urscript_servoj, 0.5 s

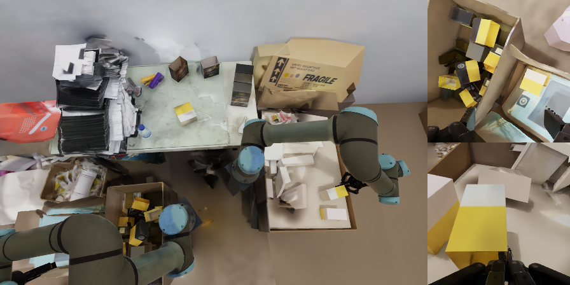R joints -50 -37 79 -92 -109 -20, -382 -596 -83, 26 65 -72, 93 -37 0, 2. L joints 153 -73 93 -100 -97 75, 152 738 166, 1 -22 -98, 18 96 -21, 87. Camera -110 84 1186, 27 -20 -94, -60 -80 0
servoj([-0.8642, -0.6422, 1.3758, -1.6040, -1.9092, -0.3448]) # right
rq_move(248) # right
servoj([2.6740, -1.2657, 1.6291, -1.7489, -1.6869, 1.3058]) # left
rq_move(3) # left

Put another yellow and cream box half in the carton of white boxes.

servoj([-0.8633, -0.6422, 1.3749, -1.6023, -1.9093, -0.3456]) # right
rq_move(184) # right
rq_move(0) # left
